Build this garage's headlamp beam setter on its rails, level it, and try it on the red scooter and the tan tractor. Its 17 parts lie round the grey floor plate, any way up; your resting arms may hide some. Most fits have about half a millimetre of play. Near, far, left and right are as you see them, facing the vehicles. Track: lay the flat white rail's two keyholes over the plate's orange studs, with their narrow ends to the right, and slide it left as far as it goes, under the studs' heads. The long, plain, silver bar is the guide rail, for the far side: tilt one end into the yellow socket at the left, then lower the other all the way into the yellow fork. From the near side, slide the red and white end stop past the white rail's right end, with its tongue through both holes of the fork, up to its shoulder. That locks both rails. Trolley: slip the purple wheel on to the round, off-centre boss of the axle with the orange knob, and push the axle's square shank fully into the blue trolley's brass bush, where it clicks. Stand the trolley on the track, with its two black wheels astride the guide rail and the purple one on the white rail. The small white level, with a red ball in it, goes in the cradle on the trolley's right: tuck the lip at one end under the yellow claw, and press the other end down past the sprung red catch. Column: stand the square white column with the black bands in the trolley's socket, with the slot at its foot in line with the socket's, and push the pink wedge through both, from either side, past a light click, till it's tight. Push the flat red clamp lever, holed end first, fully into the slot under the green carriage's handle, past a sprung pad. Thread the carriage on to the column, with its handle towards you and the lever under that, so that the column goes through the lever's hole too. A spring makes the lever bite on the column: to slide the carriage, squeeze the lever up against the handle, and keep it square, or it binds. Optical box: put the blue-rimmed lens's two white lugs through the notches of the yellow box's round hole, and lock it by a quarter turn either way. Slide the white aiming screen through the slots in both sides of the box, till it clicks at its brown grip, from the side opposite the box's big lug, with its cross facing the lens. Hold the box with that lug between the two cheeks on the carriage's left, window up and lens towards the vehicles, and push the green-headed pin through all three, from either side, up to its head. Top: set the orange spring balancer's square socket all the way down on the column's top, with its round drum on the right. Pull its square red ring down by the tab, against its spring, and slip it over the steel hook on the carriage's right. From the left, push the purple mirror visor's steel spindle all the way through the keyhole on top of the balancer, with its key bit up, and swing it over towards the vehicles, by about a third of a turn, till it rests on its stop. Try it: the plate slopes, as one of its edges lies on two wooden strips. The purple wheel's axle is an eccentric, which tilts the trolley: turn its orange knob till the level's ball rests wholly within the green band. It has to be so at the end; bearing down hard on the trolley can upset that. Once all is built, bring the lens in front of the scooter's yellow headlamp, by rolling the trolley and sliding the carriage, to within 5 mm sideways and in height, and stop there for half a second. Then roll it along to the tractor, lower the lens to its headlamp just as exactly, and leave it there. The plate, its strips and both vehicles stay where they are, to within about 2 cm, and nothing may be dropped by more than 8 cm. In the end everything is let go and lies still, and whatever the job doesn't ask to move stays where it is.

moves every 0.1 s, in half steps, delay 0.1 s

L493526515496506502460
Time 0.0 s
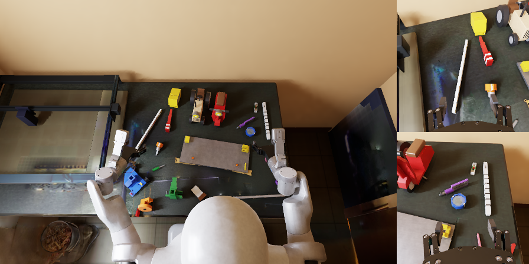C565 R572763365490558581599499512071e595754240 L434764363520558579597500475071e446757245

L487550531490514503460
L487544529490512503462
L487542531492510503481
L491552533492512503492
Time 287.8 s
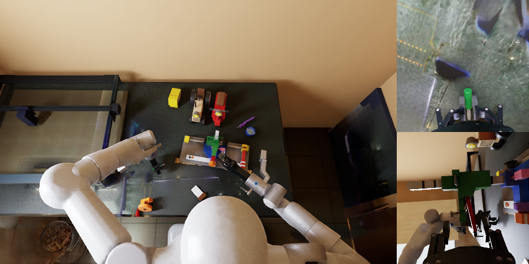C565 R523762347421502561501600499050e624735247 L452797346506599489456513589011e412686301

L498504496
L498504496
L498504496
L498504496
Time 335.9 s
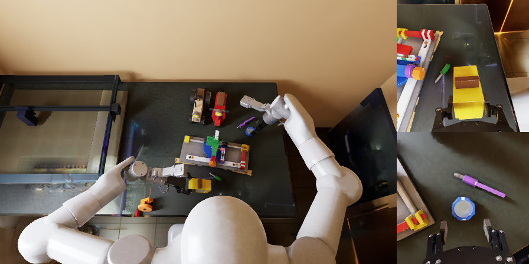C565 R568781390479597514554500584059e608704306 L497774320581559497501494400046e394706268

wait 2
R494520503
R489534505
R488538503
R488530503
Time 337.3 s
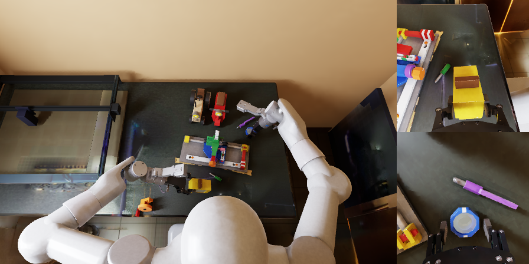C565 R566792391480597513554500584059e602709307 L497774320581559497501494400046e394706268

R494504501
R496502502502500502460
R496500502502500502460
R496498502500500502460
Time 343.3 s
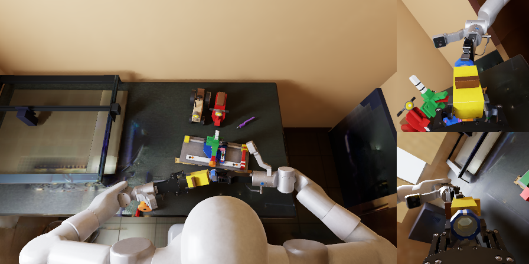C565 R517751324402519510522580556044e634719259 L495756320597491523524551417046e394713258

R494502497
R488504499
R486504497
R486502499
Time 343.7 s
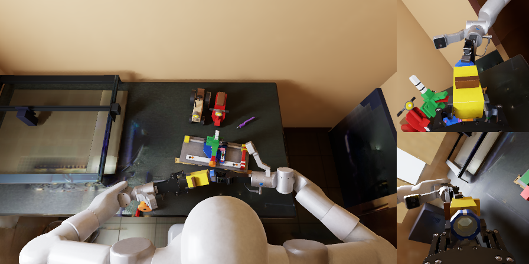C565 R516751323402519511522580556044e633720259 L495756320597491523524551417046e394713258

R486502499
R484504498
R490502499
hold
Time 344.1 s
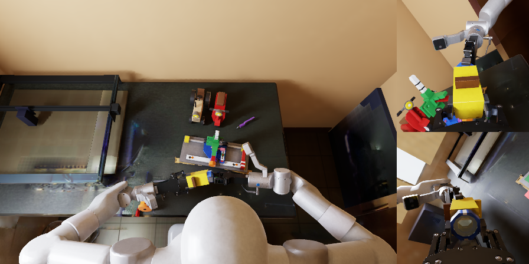C565 R513752323402519511522580556044e632721259 L494756320597492523524551417046e394713258

hold
hold
R500498500516496502490
R500500500532490503490
R500500500536488505490
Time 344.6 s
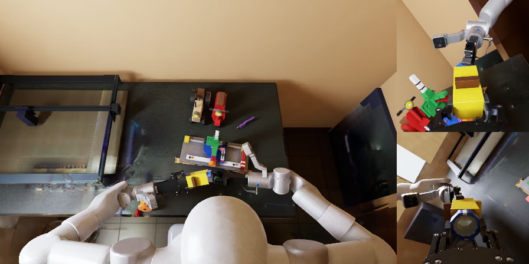C565 R513752323402518510520575563044e632722260 L494756320597492523524551417046e394713258

R500500500536488505490
R500502500536488503490
R500500502536488503490
R500500502536488503490
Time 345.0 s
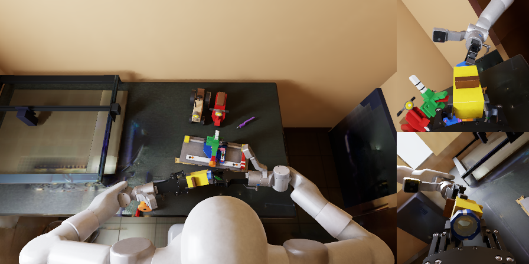C565 R513752323401512505511556582044e631724261 L494756320597491523524551417046e394713258

R500500502536488503490
R500500502536488505490
R500500502536488505490
R500500502536488503490
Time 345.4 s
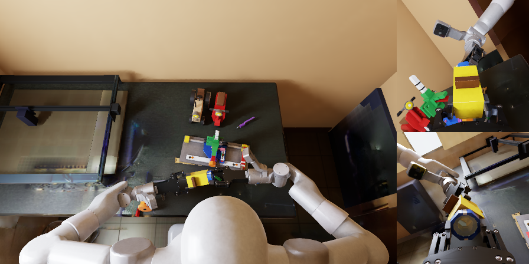C565 R513752323400509499502532595044e629726263 L494756320597491523524551417046e394713258

R500500502536488503490
R500500502536488503490e483520510
R498500502536488503490e481520510
R498500502536488505490
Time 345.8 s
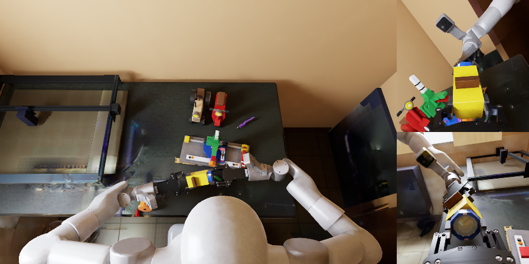C565 R513752323401508492493506600044e626728266 L494756320597491523524551417046e394713258

R500500502536486505490
R500500502536486503490
R500498502536488503490
R500498502538488504490
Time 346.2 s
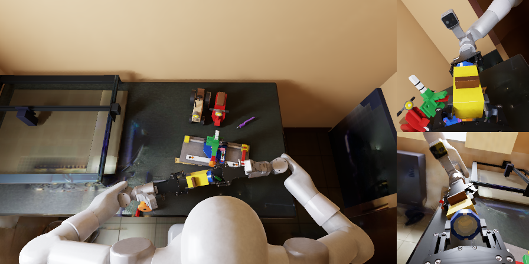C565 R513752323401508485484479596044e623731269 L494756320597492523524551417046e394713258

R500498502538488504490
R498498502536488503490
R498498502536488503490
R500498502522492502490e498492518
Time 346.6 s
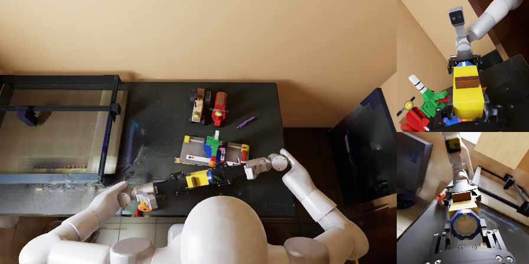C565 R513752323403510479477454586044e621732271 L494756320597492523524551417046e394713258

R500498502506498501490e503488512
hold
hold
hold
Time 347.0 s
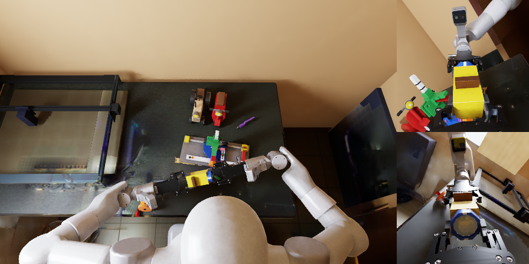C565 R513752324403511478475449582044e621731273 L494756320597491523524551417046e394713258

hold
R500500498500500500514
R500500498500500500508
R500500500500500500506
hold
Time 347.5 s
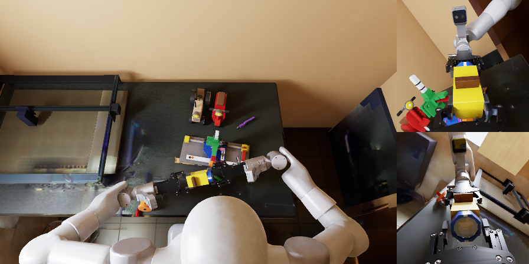C565 R513752323403511477475449582052e621731273 L494756320597491523524551417046e394713258

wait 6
R529498507
R559494514
R555496517
R527504511515492493475 L480490500492490501490
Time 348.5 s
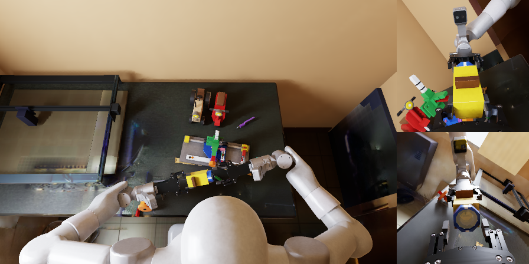C565 R519752324403511477475449582052e622729273 L494756320597491523524551417046e393712257

R508510503527482489475e498474540 L460480500486482503490
R502510504531478487484e497468548 L444478499482478504490
R506512505532478485500 L442476499482478502490
R505510507531478487500 L448480497482480502490
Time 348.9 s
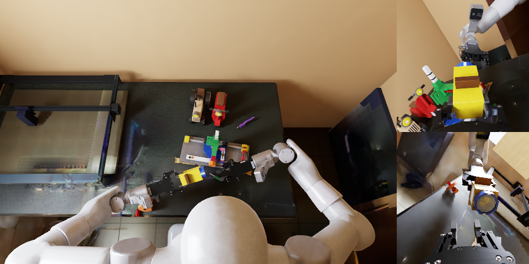C565 R522754325408523469461439569027e623725279 L486752321593495536534544417046e390703252

R502510502531478489500 L456484496484482502490
R502512502531478487500e499466536 L476492496490490501490
R502512500531478487500e501458536 L492500497
R508512503532478485500
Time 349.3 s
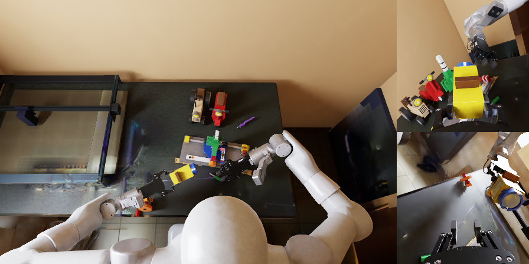C565 R523758325416539461446430547027e621721285 L479749321589500545542537417046e388693248

R506510503531478487500
R504512500531478487500
R502512498531478487500e498468524
R502510500531476489500e500464524
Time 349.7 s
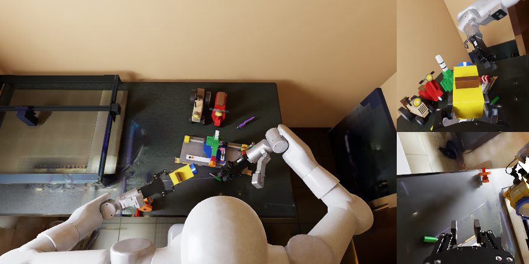C565 R524762325427556460433429522027e620717289 L479749321589500545542536417046e388693248

R508512501531476487500
R504512502531478487500
R500512496531478487500
R500512498531478487500e499476514
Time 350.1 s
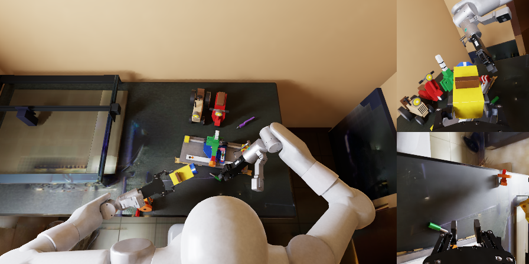C565 R526766325440572464424435495027e620713292 L479749321589500545542536417046e388693248

R502512498529476489500e500470516
R508514501531476487500
R504514502531478487500
R498516498529478487500
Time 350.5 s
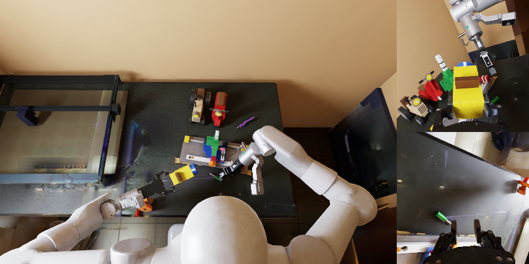C565 R528769326453584473421447469027e619710294 L479749321589500545542536417046e388693248

R498518496529476487500e497486510
R498518496529476489500e499482510
R502516500529476487500
R502518502529478487500
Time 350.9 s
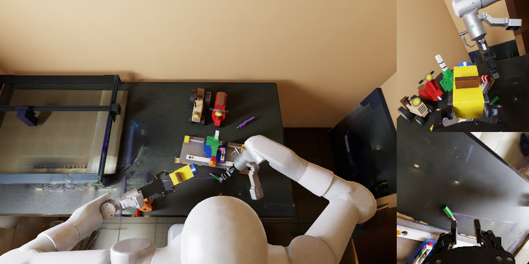C565 R528774326466593486424464447027e618709296 L479749321589500545542536417046e388693248

R498520498529478487500
R497524494527478487500e495492510
R496524496527476487500e495484512
R498518502527478487500
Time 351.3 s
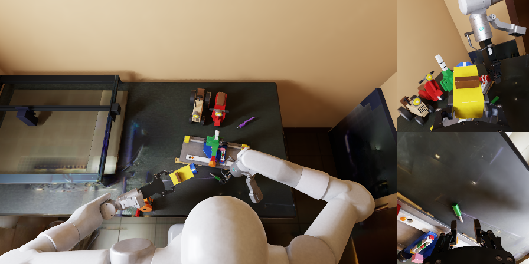C565 R529779327477597502430485430027e617710296 L479749321589500545542536417046e388693248

R494514499523482490500
R494514497519484494500
R497516494515486493500e495480514
R497516494513488493500e494468520
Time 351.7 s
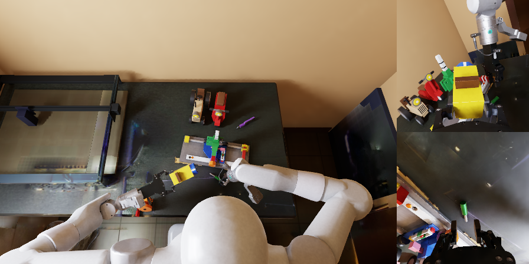C565 R528782328482597516439502421027e616710298 L479749321589500545542536417046e388693248

R497508506515488493500
R496506504515490493500
R496506498509492495500
R497504494e495480512
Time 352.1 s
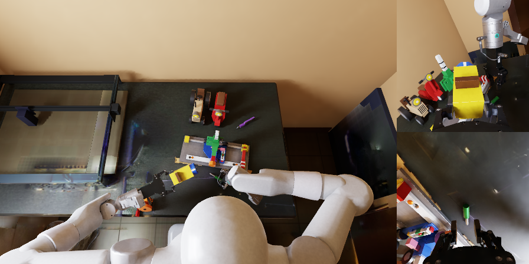C565 R528784329486596524445513418027e615707300 L479749321589500545542536417046e388693248

R498502496e499478508
R500496504
hold
hold
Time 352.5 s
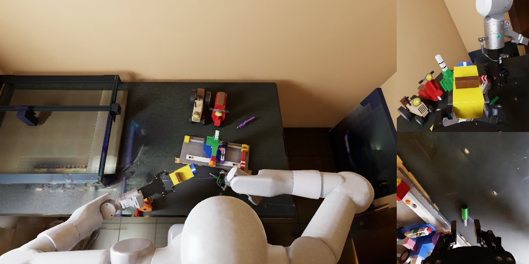C565 R528784328486596524446513417027e614705301 L479749321589500545542536417046e388693248

hold
R496520504
R493536507
R495542506
R496534502e489492511
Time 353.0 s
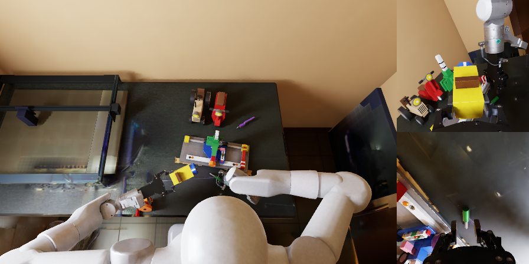C565 R527788330486596525446514417027e613706302 L479749321589500545542536417046e388693248

R496528502e489484513
R499518510
R499514508
R500514504
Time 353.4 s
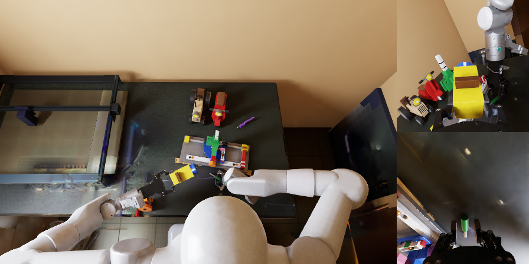C565 R526793331486596525446513417027e611706304 L479749321589500545542536417046e388693248

R498514502e493488507
R498516502e493486509
R500508504
R500504504
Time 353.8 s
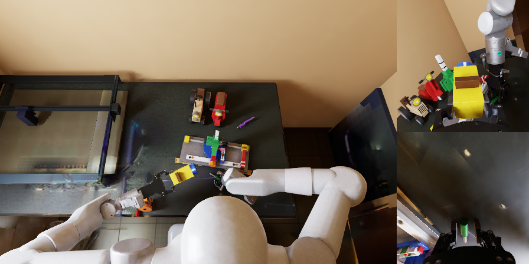C565 R526796331486596524446513417027e609705305 L479749321589500545542536417046e388693248

R500504502500500502474
R500506502500500502474
R504506500500500500484e498492504
R504504498500500498490e498490504
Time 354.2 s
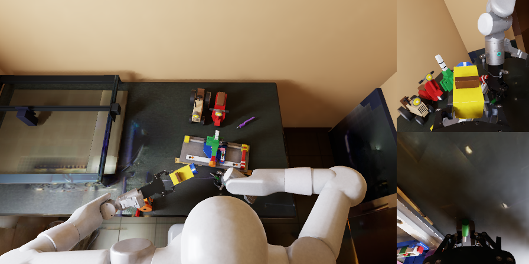C565 R525796331484596525446513417011e609704305 L479749321589500545542536417046e388693248

R506504499500500498491
R504504498500500498491
R504504496
R504504498
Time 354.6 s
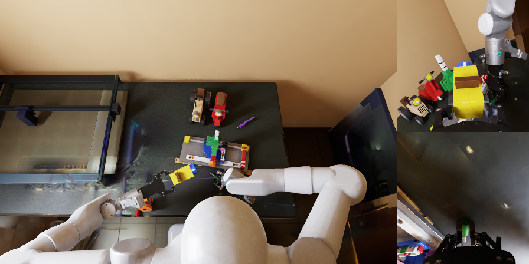C565 R525796332485596525446513417011e609703306 L479749321589500545542536417046e388693248

R504504498
R504504496
R504504496
R504504498
R504504496
R504504496
R504504498
R502504496
R502504496
R504468498
R504434498
R499444506
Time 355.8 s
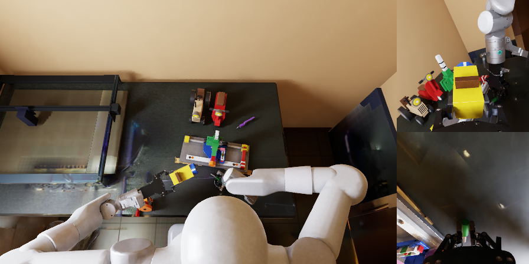C565 R526793330486596524446513417011e609702306 L479749321589500545542536417046e388693248

R499478508
hold
hold
R485480493496502500491 L505496515491492491490
R467460487492504497491 L509494529480484480490
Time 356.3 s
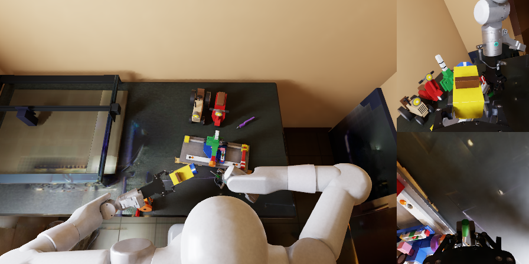C565 R526788331486596524446513417011e609699306 L479749322589499546544535417046e388694248

R454444496494506499491 L513496533476484474490
R458440502496508502491 L513500533474486473490
R465438509498514504491e470448523 L510504539474486473490
R467438513498518504491e472442519 L510504543476488474490
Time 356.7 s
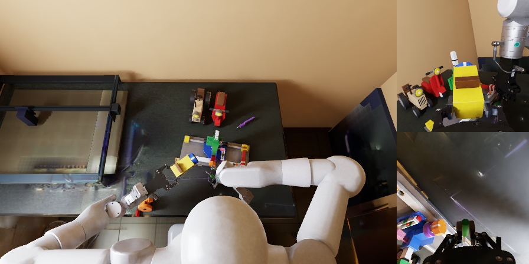C565 R519778328487598518441507420011e604694310 L481748329582493557558510419046e389699250

R474444520500520504491 L510506545476488474490
R476452520501522506491 L510504547476488474490
R480458518499522506491 L509506549477488472490
R484462517499520506491e487454505 L509508549477490472490
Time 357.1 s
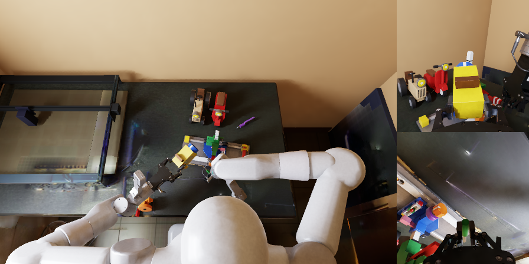C565 R514769330487597518429504430011e600686313 L482750339574489567565483426046e391707253

R486466519499520508491e490452503 L511510549476490474490
R490470521501522506491 L509510549478490474490
R492476519499522506491 L511508549479490472490e521546510
R491478515499520506491 L511508549479492470490e521546508
